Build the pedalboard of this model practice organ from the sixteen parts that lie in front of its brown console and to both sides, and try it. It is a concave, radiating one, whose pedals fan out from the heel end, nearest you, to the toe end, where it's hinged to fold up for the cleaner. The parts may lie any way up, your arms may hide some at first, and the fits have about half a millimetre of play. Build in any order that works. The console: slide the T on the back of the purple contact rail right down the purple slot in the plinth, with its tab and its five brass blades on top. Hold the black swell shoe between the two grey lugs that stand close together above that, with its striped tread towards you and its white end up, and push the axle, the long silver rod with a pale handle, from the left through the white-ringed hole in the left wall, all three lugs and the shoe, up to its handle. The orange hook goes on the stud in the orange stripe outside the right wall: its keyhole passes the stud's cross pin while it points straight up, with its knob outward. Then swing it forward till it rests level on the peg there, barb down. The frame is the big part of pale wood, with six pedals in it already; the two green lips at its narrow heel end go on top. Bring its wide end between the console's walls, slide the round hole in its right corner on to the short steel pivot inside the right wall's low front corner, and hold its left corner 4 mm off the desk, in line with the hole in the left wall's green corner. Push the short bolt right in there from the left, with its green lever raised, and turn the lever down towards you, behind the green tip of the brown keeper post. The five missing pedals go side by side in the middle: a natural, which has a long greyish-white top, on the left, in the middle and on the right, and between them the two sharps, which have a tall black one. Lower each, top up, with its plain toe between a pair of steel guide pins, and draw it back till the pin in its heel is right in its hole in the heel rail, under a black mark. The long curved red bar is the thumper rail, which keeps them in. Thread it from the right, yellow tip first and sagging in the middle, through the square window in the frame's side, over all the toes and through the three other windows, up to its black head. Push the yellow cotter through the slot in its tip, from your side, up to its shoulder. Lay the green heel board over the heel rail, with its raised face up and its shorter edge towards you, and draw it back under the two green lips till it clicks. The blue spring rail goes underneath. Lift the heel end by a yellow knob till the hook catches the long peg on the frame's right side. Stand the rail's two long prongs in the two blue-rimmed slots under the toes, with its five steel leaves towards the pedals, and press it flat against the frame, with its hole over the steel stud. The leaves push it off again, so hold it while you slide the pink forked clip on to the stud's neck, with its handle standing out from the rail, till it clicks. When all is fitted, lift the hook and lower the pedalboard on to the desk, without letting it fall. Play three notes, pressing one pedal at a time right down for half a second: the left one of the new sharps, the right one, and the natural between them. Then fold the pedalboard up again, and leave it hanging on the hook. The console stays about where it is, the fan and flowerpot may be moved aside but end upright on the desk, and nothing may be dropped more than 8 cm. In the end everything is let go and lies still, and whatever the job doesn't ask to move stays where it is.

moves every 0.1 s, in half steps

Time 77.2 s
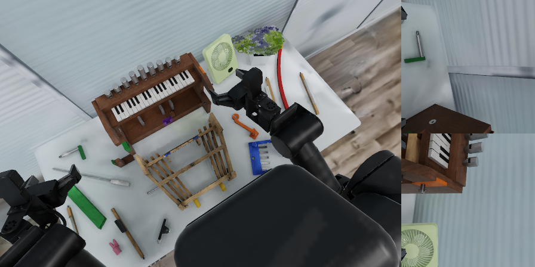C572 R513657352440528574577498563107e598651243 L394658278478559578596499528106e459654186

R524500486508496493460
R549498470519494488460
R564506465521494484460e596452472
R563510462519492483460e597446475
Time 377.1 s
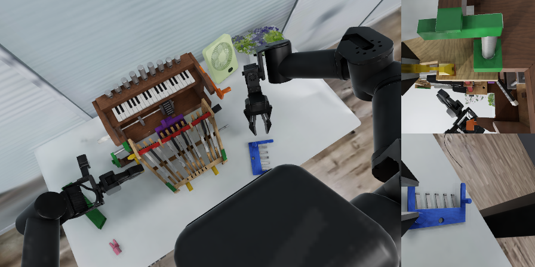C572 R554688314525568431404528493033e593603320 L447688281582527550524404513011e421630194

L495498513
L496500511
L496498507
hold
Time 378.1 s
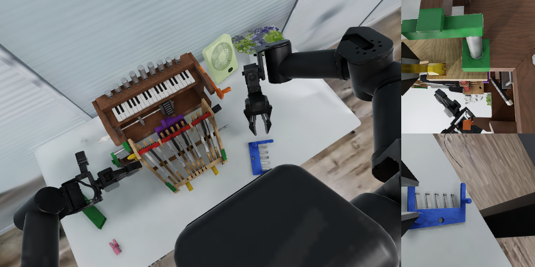C572 R554688314525568431404528493033e593603320 L445688284582527550524404513011e420630198

L496500511
L494500510
L494498510
L496498507
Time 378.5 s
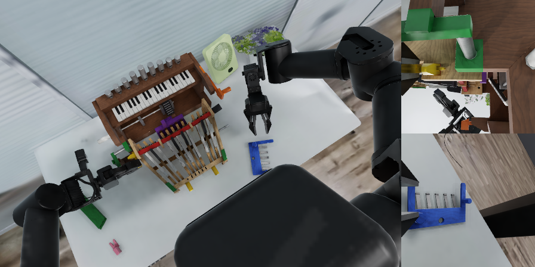C572 R554688314525568431404528493033e593603320 L444688286583527549524404514011e421629200

L497498505
L497500505
L497500505
L497498505
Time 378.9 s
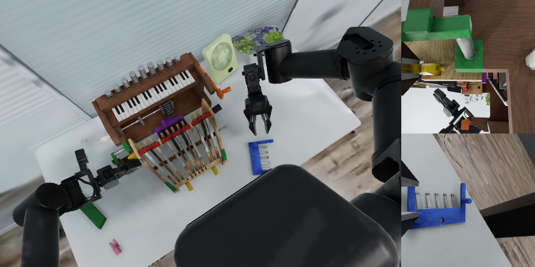C572 R554688314525568431404528493033e593603320 L444688286583527549523404514011e421629201

L497498505
L497498505
L497500505
L497500505
L498498503
L498498503
L498500503
L498500503
L498500503
L498500503502500501514
L499500502502500501508
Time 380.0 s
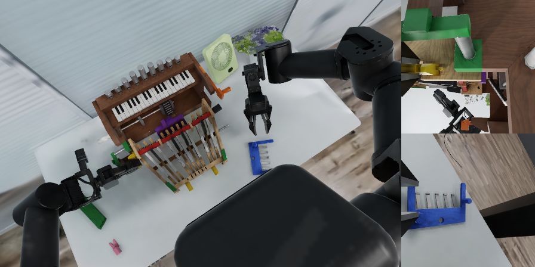C572 R554688314525568431404528493033e593603320 L444688286583527549524404514012e421629201

L501498503500500500505
hold
hold
hold
hold
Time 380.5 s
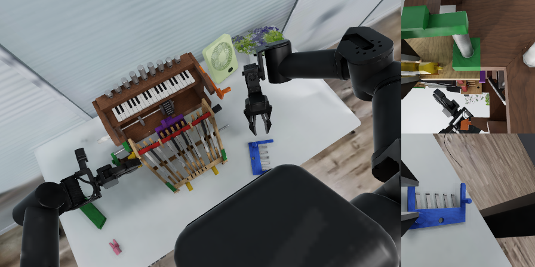C572 R554688314525568431404528493033e593603320 L444688286583528549524404513018e420629200

L501490482500500500538
L503480467500500500538
L502478455500500500526
L505478455500500500508
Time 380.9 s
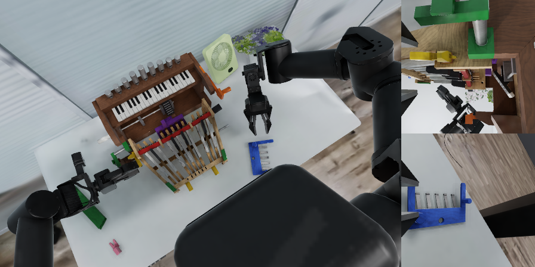C572 R554688314525568431404528493033e593603320 L445683281583527550524404512054e419628192

L499484461498490515500
L493492464498482529500
L486496460498480531500
L484502456496480532500
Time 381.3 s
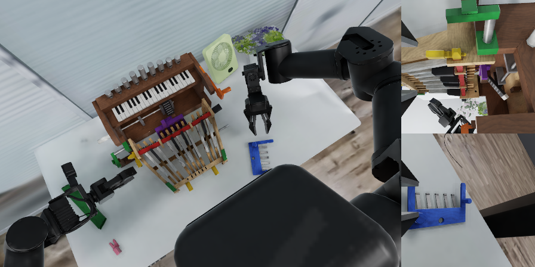C572 R554688314525568431404528493033e593603320 L443680277571540558538409516055e419626176

L478504453496480532500e493446406
L475506451497482530500e493436415
L470510451496482532500
L468512452496480532500
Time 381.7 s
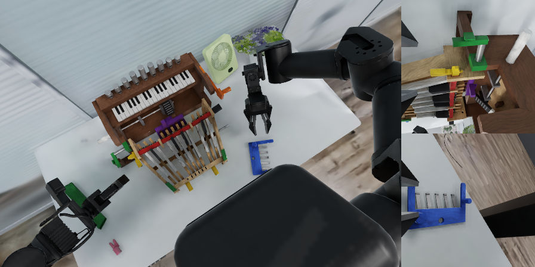C572 R554688314525568431404528493033e593603320 L434680269545557569558423526055e418613158

L464514450494480531500
L465520448494482531500
L461522450494482531500
L462524449495482529500
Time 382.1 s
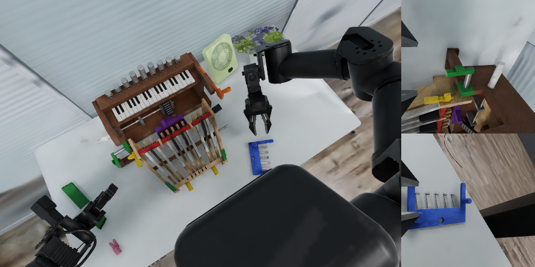C572 R554688314525568431404528493033e593603320 L425681263522565573569437536055e417601150

L459526454495482529500e541510452
L458526457495480529500e550526453
L454520467499478530500
L454518472499478530500
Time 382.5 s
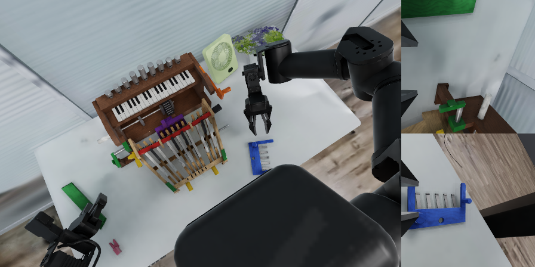C572 R554688314525568431404528493033e593603320 L412686254491569572576459550055e426605141

L458522474499478530500
L460522477499480530500
L463524481499480530500
L464520486500482528500
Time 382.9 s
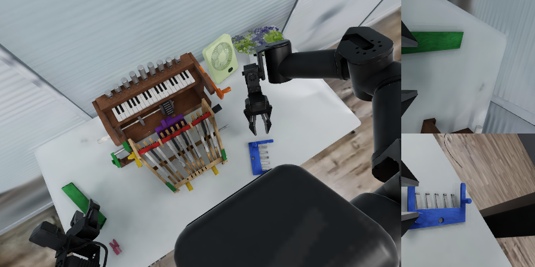C572 R554688314525568431404528493033e593603320 L402691249464564568576478561055e433611138

L482514495500488516500
L484512500501488514500e526538503
L481512501501488519500
L487514499500488516500
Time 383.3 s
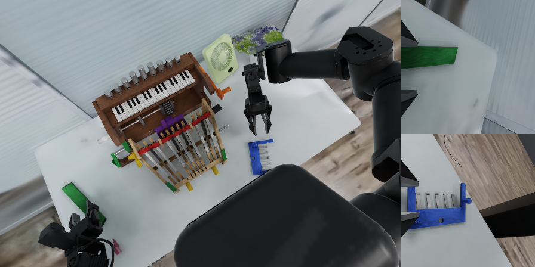C572 R554688314525568431404528493033e593603320 L398693248450559563572488568055e438618139

L490508501500492512500
L491506504501494510500
L491508504500492512500
L494510503500490512500
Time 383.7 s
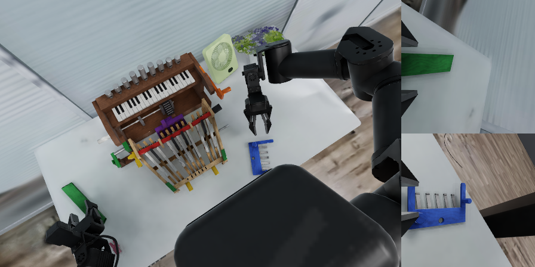C572 R554688314525568431404528493033e593603320 L395695248441554560569495573055e441624141

L494510506502492513500
L494508506499492513500
L498506503501496507500
L501502505
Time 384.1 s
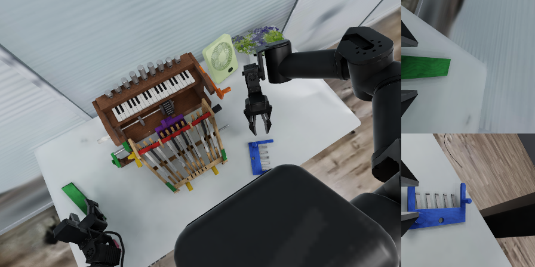C572 R554688314525568431404528493033e593603320 L394696249435550557566499575055e444628143

L500500500
hold
hold
L493516508498500499500
L488528514
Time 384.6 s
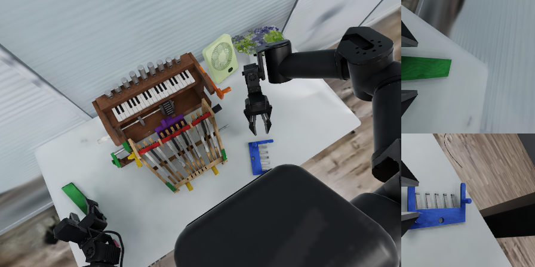C572 R554688314525568431404528493033e593603320 L393699249435550557566499575055e444629144

L489522512
L490516513
L491518511
L492518509
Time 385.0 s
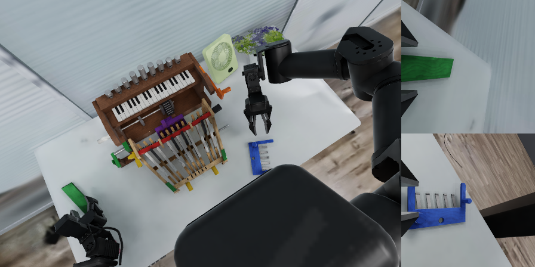C572 R554688314525568431404528493033e593603320 L391703251435550557566499576055e445632147

L494512506
L496508507
L496508507
L496510507
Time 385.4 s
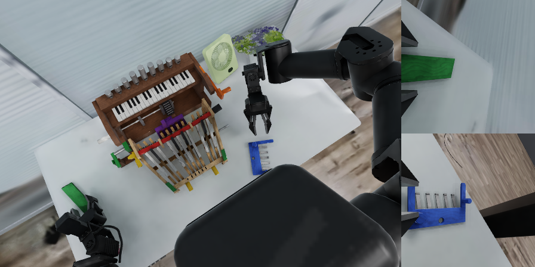C572 R554688314525568431404528493033e593603320 L390705252435550557565499576055e445634149

L494512506
L495510509
L497506505
hold
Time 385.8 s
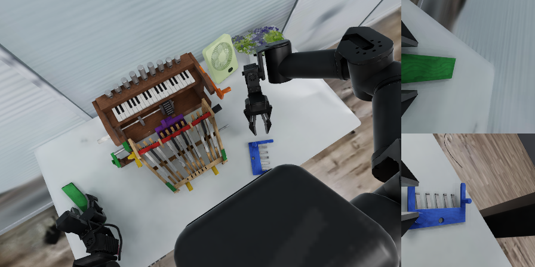C572 R554688314525568431404528493033e593603320 L389706253435550557565499576055e445635150

hold
hold
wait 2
L502498501499500502460
L500498500499500502460
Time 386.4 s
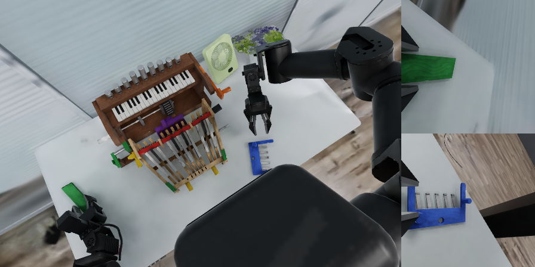C572 R554688314525568431404528493033e593603320 L389706253435550557566500575040e445635150

L499500502500500500460
L499500502500500500464
L500500500500500500463
L502500501500500500463
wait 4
L500474500
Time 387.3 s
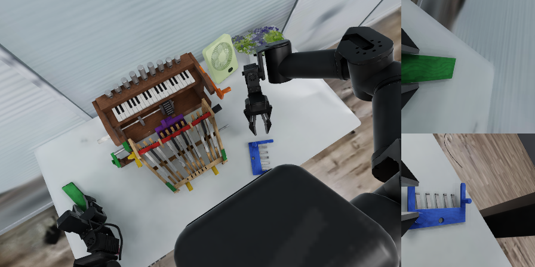C572 R554688314525568431404528493033e593603320 L389706254435550557566500576037e444635150

L498450499
L518426505500510500490
L538418510500520500490
L550434513500526500490
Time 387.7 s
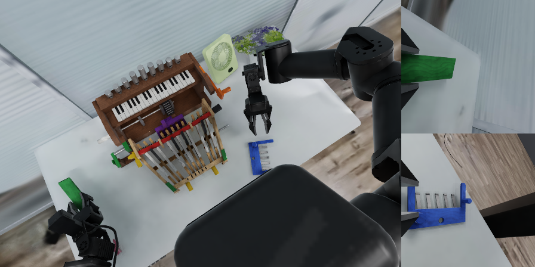C572 R554688314525568431404528493033e593603320 L393693256439550561570499571037e440628145

L553454512499526502490e484458475
L558466512497528501490e489466480
L557466514498528499490
L558468515500528500490
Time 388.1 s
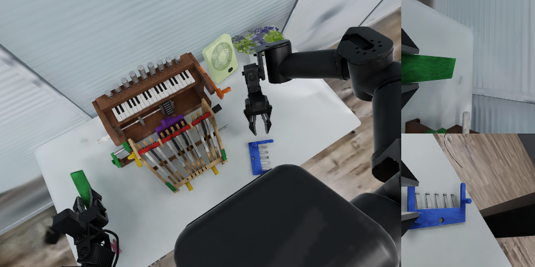C572 R554688314525568431404528493033e593603320 L404684259452550572583500556037e436620141

L561470514500530500490
L563472515500532500490
L562472517499532502490
L562476517499530502490
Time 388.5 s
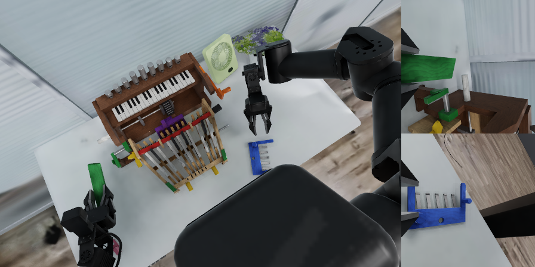C572 R554688314525568431404528493033e593603320 L418677263471549582594500533037e430612141

L564476518500530500490e485480503
L564478518500532500490e486484504
L564478518500532500490
L564480518499532502490
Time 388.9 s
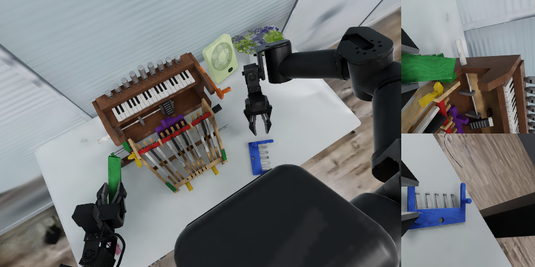C572 R554688314525568431404528493033e593603320 L432673267490550586599500511037e426608142

L565478519499532502490
L564478520500532500490
L564480520502532501490
L564482520502532501490e492512518
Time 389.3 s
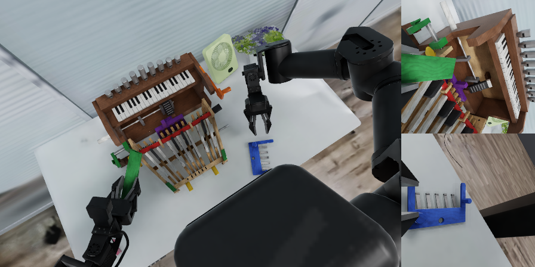C572 R554688314525568431404528493033e593603320 L444670270508550586600500490037e422606146

L566480521500532500490
L564478525502532501490
L563478527503532502490
L561482526502532501490
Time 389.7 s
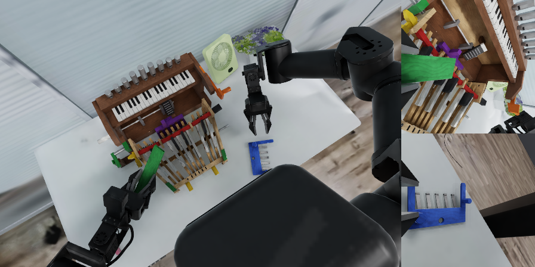C572 R554688314525568431404528493033e593603320 L459668274531551580593500464037e421612151

L564480525503532499490
L565482528504532500490
L566484526503532499490
L566488526503532499490
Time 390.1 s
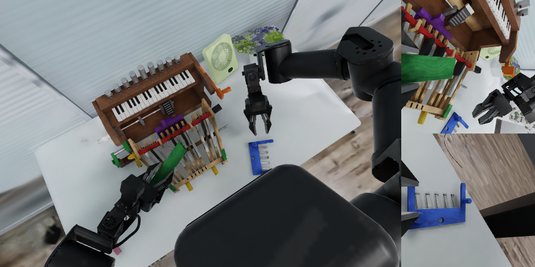C572 R554688314525568431404528493033e593603320 L474666278550550570581500442037e422621159

L563490527502532501490
L564496525502532501490
L563496527504532500490e515548559
L563508522501530498490e518546561
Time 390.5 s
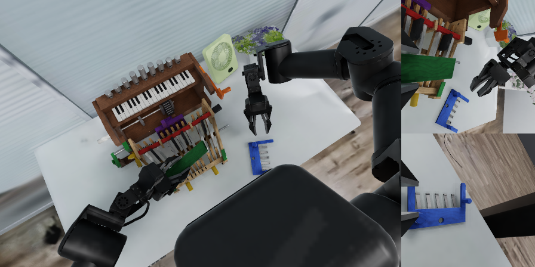C572 R554688314525568431404528493033e593603320 L487666282565550557565501424038e424629169

L563514522501530498490
L538508515500518500490
L521518512502510501490
L518532508500510500490
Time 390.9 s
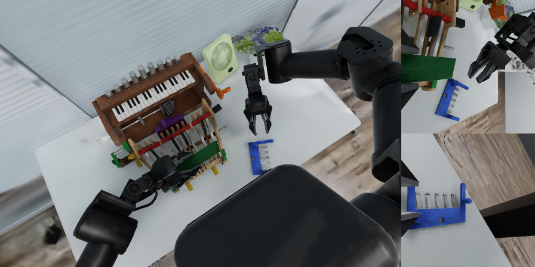C572 R554688314525568431404528493033e593603320 L494670284572550548555502416038e426634177

L523536504499510497490
L511516504
L504516500
L502520501
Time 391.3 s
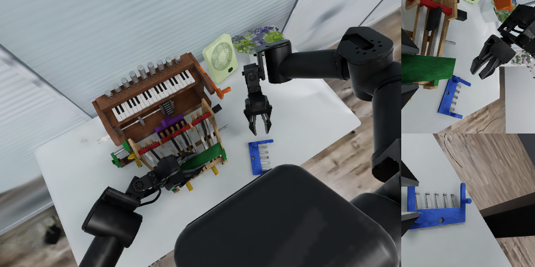C572 R554688314525568431404528493033e593603320 L496675285574550546552502415038e428636179

L501522498
L502518497
L502516497
L504516498
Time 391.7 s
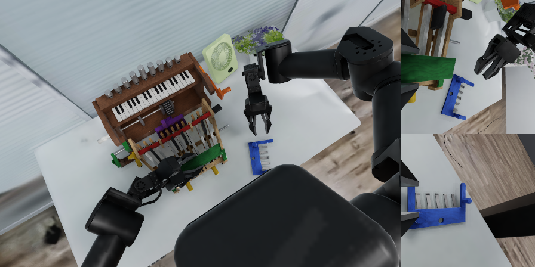C572 R554688314525568431404528493033e593603320 L496678285574550546552502415038e429637179

L503514499
L501514498
L502510497
L502506497
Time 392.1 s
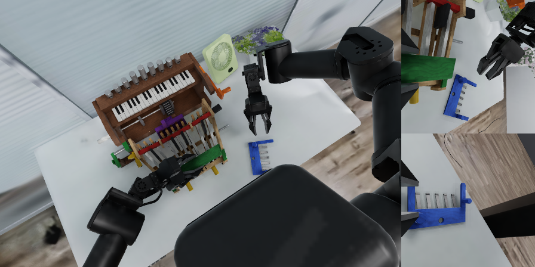C572 R554688314525568431404528493033e593603320 L496680285574550546552502415038e429638179

hold
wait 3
L504514498496500500490
L504526498492500498490
L501528498
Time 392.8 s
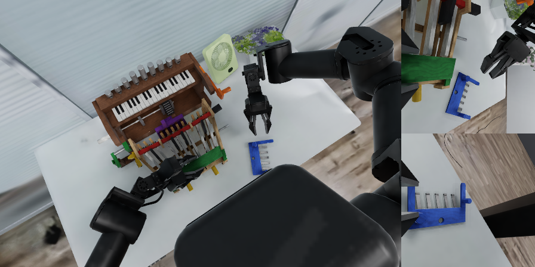C572 R554688314525568431404528493033e593603320 L497683285574551544552499415038e430638180

L500522500
L500520500
L500522500
L502514501
